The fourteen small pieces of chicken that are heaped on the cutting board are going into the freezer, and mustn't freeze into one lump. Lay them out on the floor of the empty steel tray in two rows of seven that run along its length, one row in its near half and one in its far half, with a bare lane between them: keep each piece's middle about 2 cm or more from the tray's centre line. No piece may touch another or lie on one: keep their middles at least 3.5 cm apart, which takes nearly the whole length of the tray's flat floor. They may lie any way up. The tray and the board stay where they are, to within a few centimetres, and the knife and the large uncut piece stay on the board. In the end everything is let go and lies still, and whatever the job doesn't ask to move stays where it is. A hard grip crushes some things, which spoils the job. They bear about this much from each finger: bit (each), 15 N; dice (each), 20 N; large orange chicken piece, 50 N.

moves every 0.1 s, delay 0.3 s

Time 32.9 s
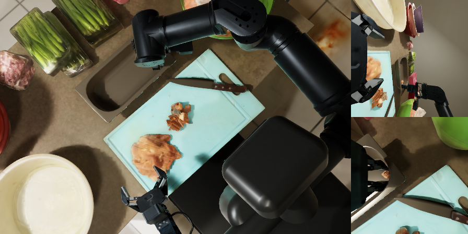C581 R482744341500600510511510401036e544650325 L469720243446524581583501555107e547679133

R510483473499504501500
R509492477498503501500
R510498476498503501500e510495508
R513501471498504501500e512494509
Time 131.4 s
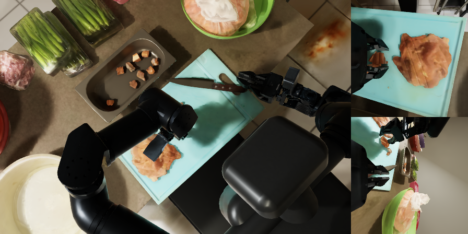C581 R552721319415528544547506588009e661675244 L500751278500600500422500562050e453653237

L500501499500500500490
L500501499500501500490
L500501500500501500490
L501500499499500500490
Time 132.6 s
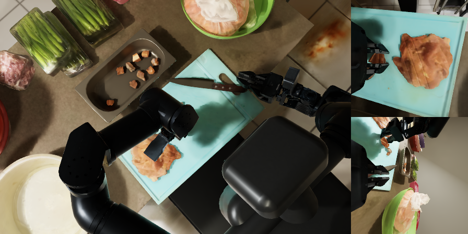C581 R552721319415528544547506588009e661675244 L500751278500600500422500562029e454654238

L500484501
L500476503
L498474510501495500500
L497476515501492501500
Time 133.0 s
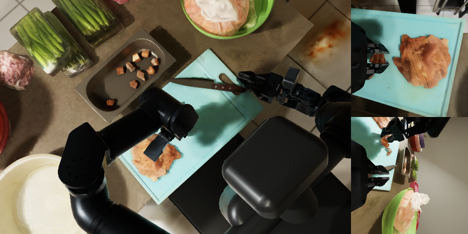C581 R552721319415528544547506588009e661675244 L500749277500600499422501562029e453652238

L495482523502487501500
L496486527502484501500e505496506
L494490529502482501500e506499507
L497491529501482500500
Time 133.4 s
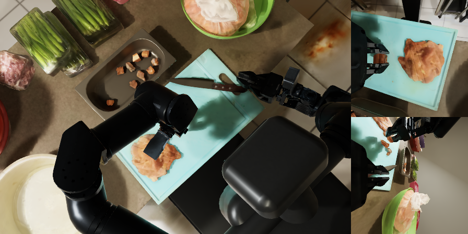C581 R552721319415528544547506588009e661675244 L500740281500600500415500553029e454647239

L496491529501482500500
L494490530502481501500
L494491527502483501500
L495492523501486501500e505505506
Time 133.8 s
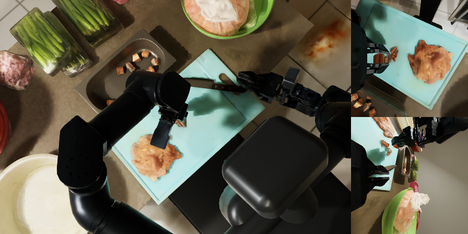C581 R552721319415528544547506588009e661675244 L498736292499600500404499529029e456645242

L496494518501489501500e503508504
L501496515501490499500
L501496513501492499500
L500496511500494500500
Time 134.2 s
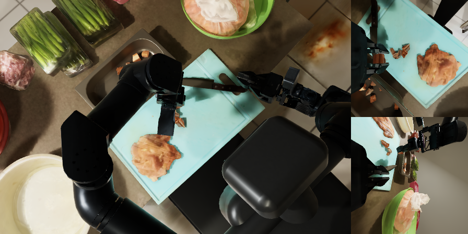C581 R552721319415528544547506588009e661675244 L495733301497600502400497509029e458644244

L499497509500495500500
L499497509501495500500e500508500
L499498505501497500500e499510499
L502498505500497499500
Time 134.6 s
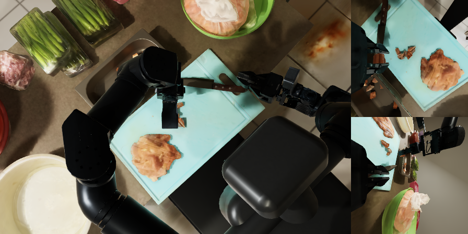C581 R552721319415528544547506588009e661675244 L495732305498600502400498499029e459646245

L501497506500496499500
L501497506501496500500
L500498503
L501499501e500506499
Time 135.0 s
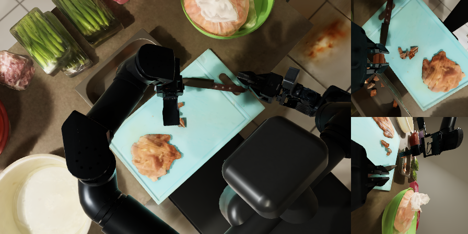C581 R552721319415528544547506588009e661675244 L495732307497600502400498494029e460647245

Le500506499
L502500501
hold
hold
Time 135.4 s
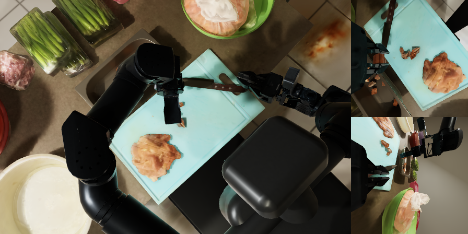C581 R552721319415528544547506588009e661675244 L495731308497600502400497492029e460648245

hold
hold
hold
hold
L494500501500498500500
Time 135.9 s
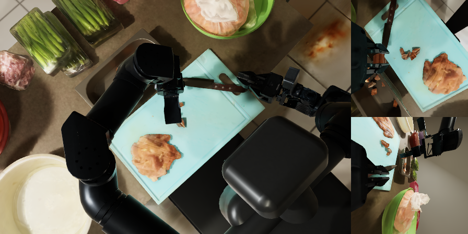C581 R552721319415528544547506588009e661675244 L495731308497600503400497492029e459649245

L488500503501496500500
L475500506502492501500
L467500508503489502500
L472500507502490502500
L472500507502490502500e493509491
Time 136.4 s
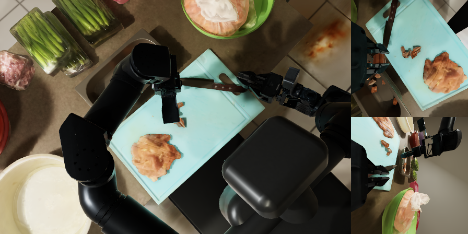C581 R552721319415528544547506588009e661675244 L490731309496600504401497487029e458649244

L468501508503489502500e492511490
L465502508504487501500
L465501509504488501500
L464500509504488501500
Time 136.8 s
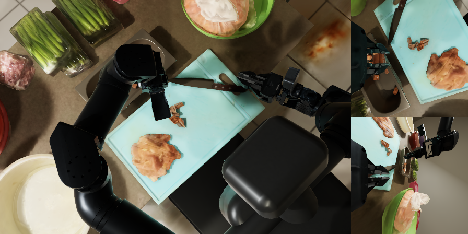C581 R552721319415528544547506588009e661675244 L475731313491599507405494470029e455651241

L464500509504487501500
L465502509504488501500
L465504509504488501500
L470504508504490501500
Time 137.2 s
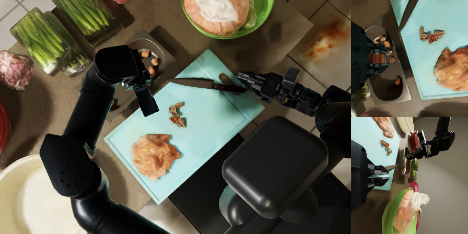C581 R552721319415528544547506588009e661675244 L463731316488599510411494455029e454652238

L475513507503492500500
L478522508502493500500e507517506
L487518504501496500500e506515505
L498519503
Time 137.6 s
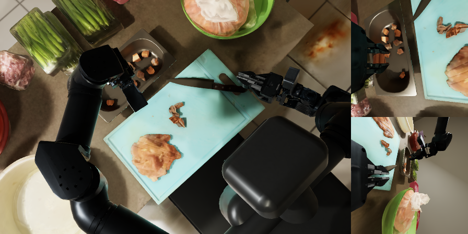C581 R552721319415528544547506588009e661675244 L451734320486598514418496443029e454654238

L499520504
L498522502
L499517501
L499513501
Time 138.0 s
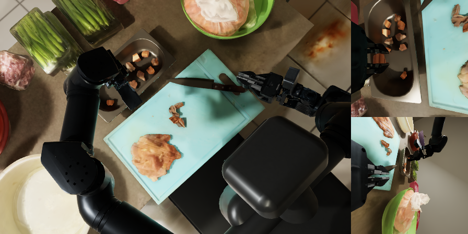C581 R552721319415528544547506588009e661675244 L446741322485598515420497440029e456658240

L500512501
L500510501
L500509501
L500508501
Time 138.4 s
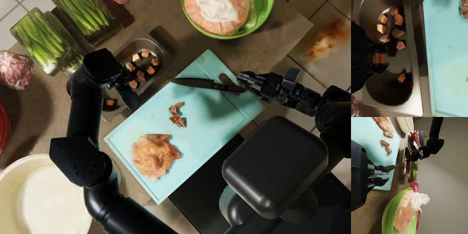C581 R552721319415528544547506588009e661675244 L446747322485598515420497440029e459661242

L500506500
L500505500
L500506500
L501505500499500500514
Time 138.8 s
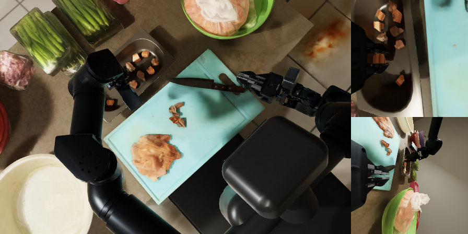C581 R552721319415528544547506588009e661675244 L445750323485598515420497440029e460662244

L501504500499500500505
hold
hold
hold
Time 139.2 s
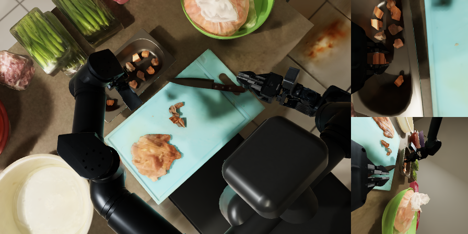C581 R552721319415528544547506588009e661675244 L445751323485598514420496440037e461663245

hold
L501497499
L501493499
L502481498501500500506
L503471498501500500506
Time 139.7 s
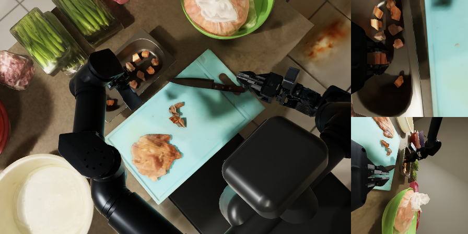C581 R552721319415528544547506588009e661675244 L445752323485598514420496441034e461663244

L507463496501500500507
L511460494
L519469489501498498500
L525478485500497497500
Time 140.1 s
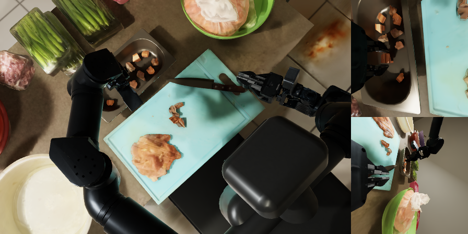C581 R552721319415528544547506588009e661675244 L447743320485598513420495440040e456660240

L520489488
L522495488499499498500e493509486
L527498483498497497500e493513484
L533500481499497496500
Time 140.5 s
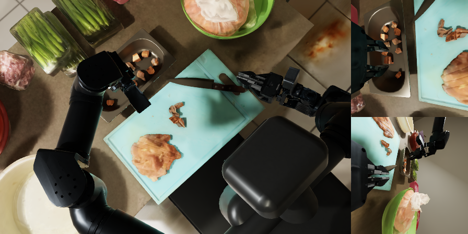C581 R552721319415528544547506588009e661675244 L455733316487598512421497438042e450658232

L532501481499497497500
L533502480498497496500
L531502481498497496500
L530504481498497497500
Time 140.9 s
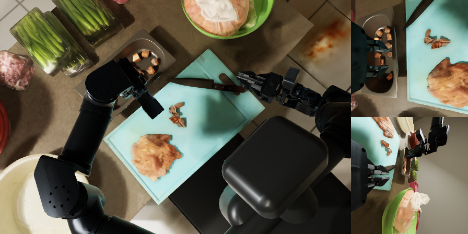C581 R552721319415528544547506588009e661675244 L466733309489599509424498435042e448661227

L531506480498497497500
L531507480498497497500
L530508481498497497500
L531509480498497497500
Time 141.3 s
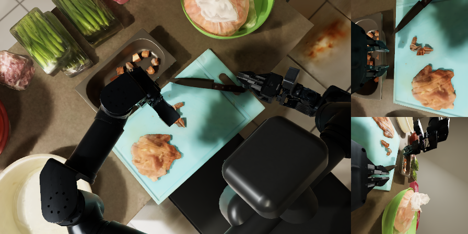C581 R552721319415528544547506588009e661675244 L478735301493600506428499431042e447665223

L529510480497498497500
L518506487
L515505490499499499500
L515504491499498499500
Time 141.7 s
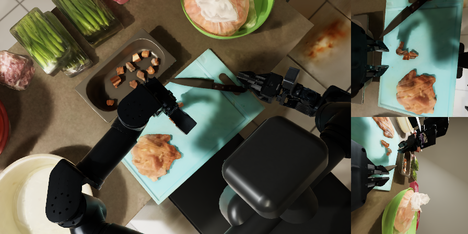C581 R552721319415528544547506588009e661675244 L490738294497600503431500428042e447669221

L517505489
L513504491499499499500
L511503493
L508503494499499499500
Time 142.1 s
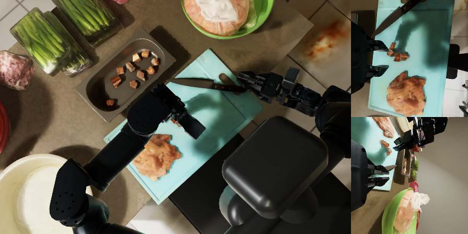C581 R552721319415528544547506588009e661675244 L495740291498600502432500427042e448672220

L508502495
L507502495
L507502496499499499500
L507502495e499496503
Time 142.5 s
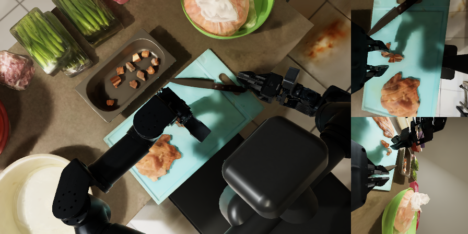C581 R552721319415528544547506588009e661675244 L499741288499600501433500426042e449674220

L505501496e499493503
L501499499
hold
hold
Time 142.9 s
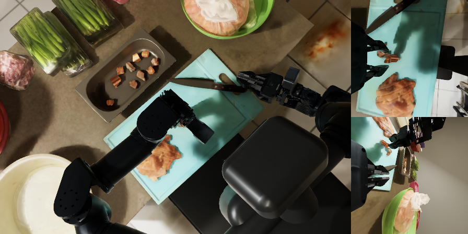C581 R552721319415528544547506588009e661675244 L501742287500600500434500425042e449674220

hold
L503500499500500500505
L505502497500500500505
L508506493
L510510491
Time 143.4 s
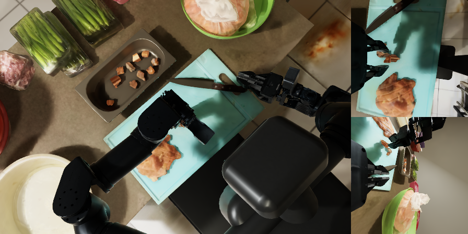C581 R552721319415528544547506588009e661675244 L502742287500600500434500425043e449673220

L509514492
L506516494
L503515496
L500514498
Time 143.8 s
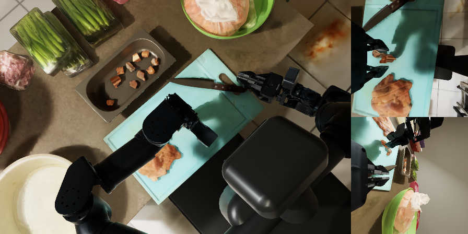C581 R552721319415528544547506588009e661675244 L505745284500600500434500425046e449675220

L500510500
L500507500
L500504500500500500495
L500502499500500500495
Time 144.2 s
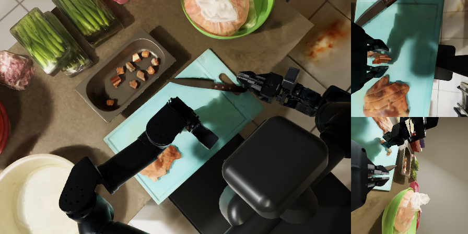C581 R552721319415528544547506588009e661675244 L505751283500600500434500425046e450677220

L500501499500500500490
L500501500500500500490
L500501500500500500490
L499501499500500500490
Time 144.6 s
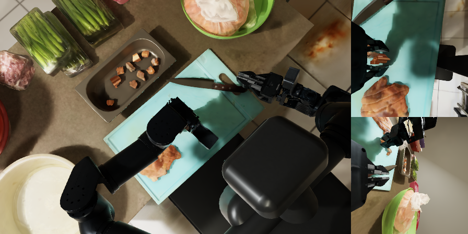C581 R552721319415528544547506588009e661675244 L505751284500600500434500425038e450677220

L499500500500500500490
L499500500500500500490
L500500500500500500490
L500500500500500500490
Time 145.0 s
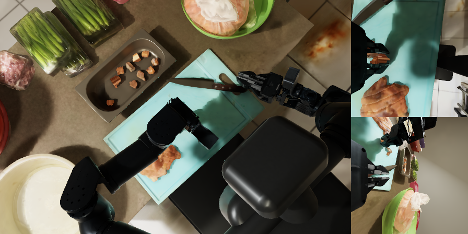C581 R552721319415528544547506588009e661675244 L505751283500600500434500425027e450677220

L500500500500500500490
L500500500500500500495
L500500500500500500495
L500496500500500500495
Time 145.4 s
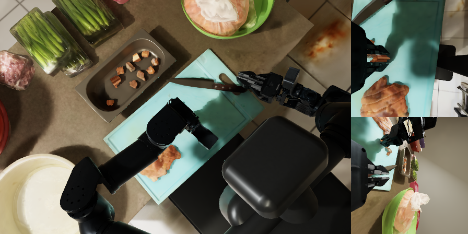C581 R552721319415528544547506588009e661675244 L505751283500600500434500425021e450677220

L500492500500500500505
L496482502500499500500
L491474505501498501500
L479469511502496501500
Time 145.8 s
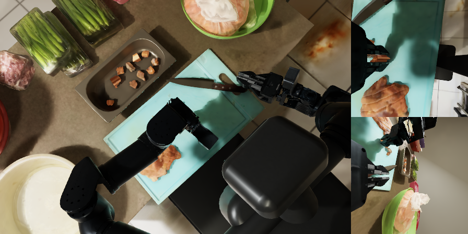C581 R552721319415528544547506588009e661675244 L505750283500600500433500425021e450676220

L470468514501494501500
L459468519502491502500
L454468522502490502500
L455470521502491501500
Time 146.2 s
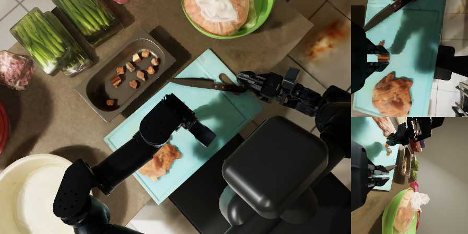C581 R552721319415528544547506588009e661675244 L499740286500600499437499422021e447672218

L458472520502492501500
L469479514501494501500
L478485510501495501500e497484501
L490493505e498489501
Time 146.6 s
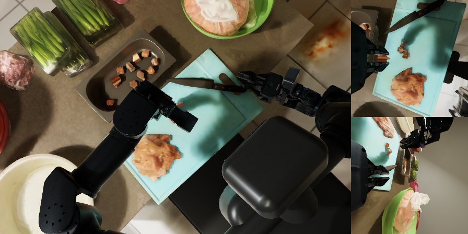C581 R552721319415528544547506588009e661675244 L482729293499600501447500415021e445665216

L494496502
hold
hold
L494501502500502500500
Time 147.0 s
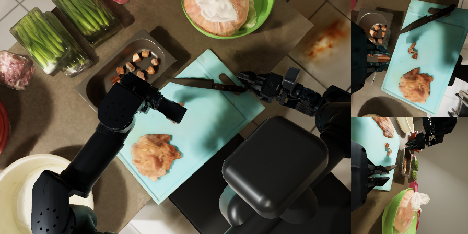C581 R552721319415528544547506588009e661675244 L477725296498600502451501413021e444661216

L489502504500504500500
L478504508501509499500
L470506511501513498500
L476504507500507499500
L477503508500507499500
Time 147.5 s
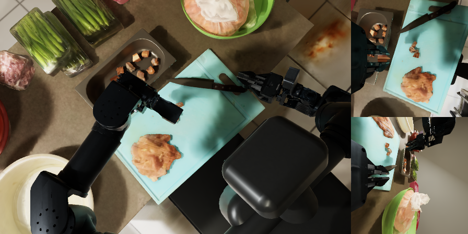C581 R552721319415528544547506588009e661675244 L473726297499600503444502417021e444661217

L473505511501512498500
L470505511501510499500
L470508510501510500500
L470511512501512499500
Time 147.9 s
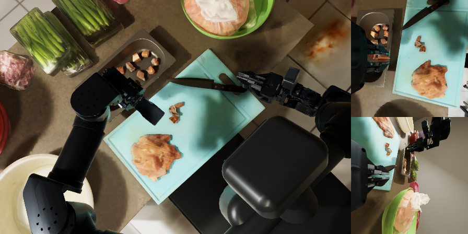C581 R552721319415528544547506588009e661675244 L462729301502600504432504427021e445659220

L477508508501507499500
L485515507500504500500
L489524506500505500500
L495519503
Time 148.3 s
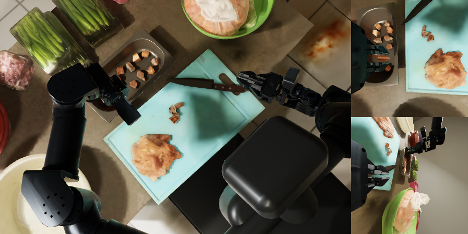C581 R552721319415528544547506588009e661675244 L451733305504600505422506438021e448659228

L499518501
L502519502
L503521500
L502516500
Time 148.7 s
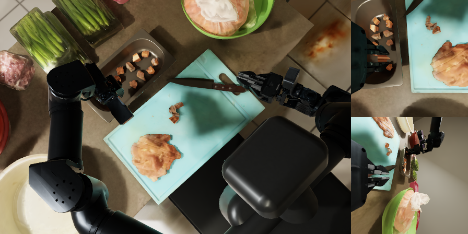C581 R552721319415528544547506588009e661675244 L448740306504600505420506441021e451661232

L502512500
L502510501
L501510501
L501509500
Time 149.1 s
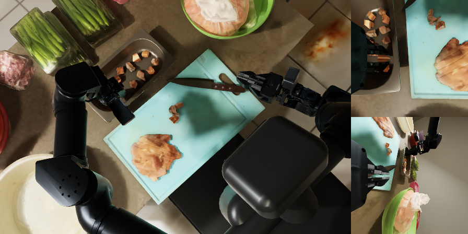C581 R552721319415528544547506588009e661675244 L449746306504600505420506441021e453664234

L502508500
L502507500
L501506501
L501505501500500500514
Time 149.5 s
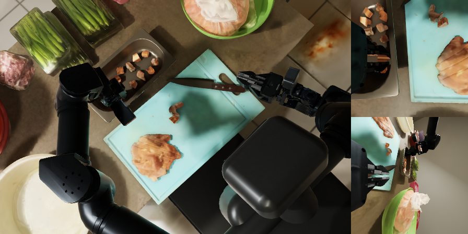C581 R552721319415528544547506588009e661675244 L449749306504600505420506441021e454665235

L501503500500500500505
L501502500
hold
hold
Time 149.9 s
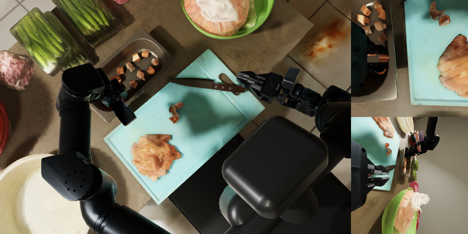C581 R552721319415528544547506588009e661675244 L449751306504600505420506441029e454666235

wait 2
L501497500
L500493500
L499480499500500500507
L498469499501500500507
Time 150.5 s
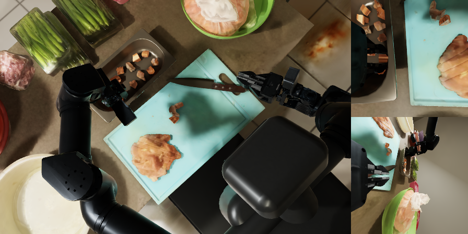C581 R552721319415528544547506588009e661675244 L449751306504600504420506441026e454665235

L500462500502502500507
L502461499501504500500
L510470497501509500500
L516480495502513501500
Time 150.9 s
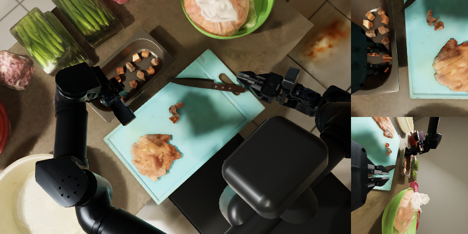C581 R552721319415528544547506588009e661675244 L449742305505600504419506441033e451662232

L523490493502517501500
L527494493503520500500
L529497493503520500500
L529498492502520501500
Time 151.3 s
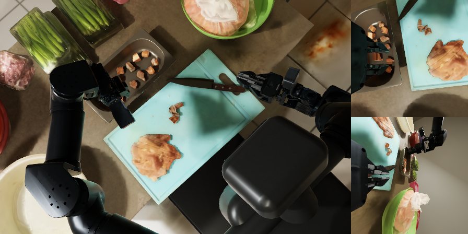C581 R552721319415528544547506588009e661675244 L455734303505600505411507456034e449658230

L530500491502520501500
L531501492502520500500
L531503492502520500505
L531505492503520500505
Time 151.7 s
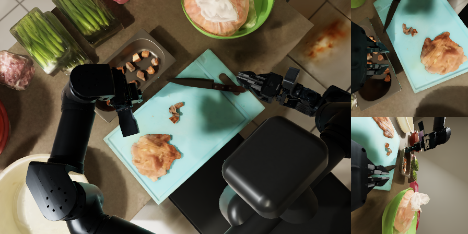C581 R552721319415528544547506588009e661675244 L466733300505600507402506483034e448659229

L532506492503520500500
L532506491502520500500
L532506492502520501500
L532507492502520501500e503497506
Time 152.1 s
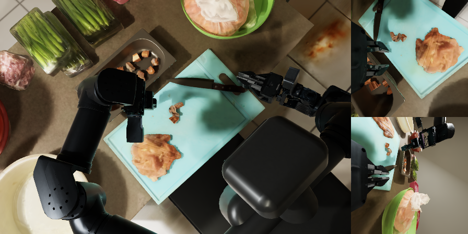C581 R552721319415528544547506588009e661675244 L478736297506599509401505511039e449661229

L531506492502519500500e502493506
L523504492502517502500
L518503494502513501500
L516503495501511500500
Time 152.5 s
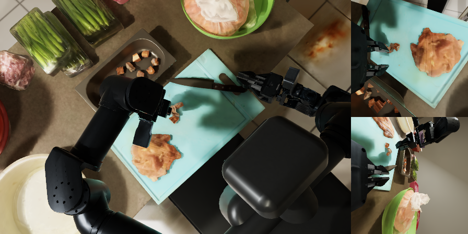C581 R552721319415528544547506588009e661675244 L491739293508599510408503540039e451663231

L514502496501509500500e500486505
L512502497501507500500e499480506
L504501497501506503500
L505501498501505502500
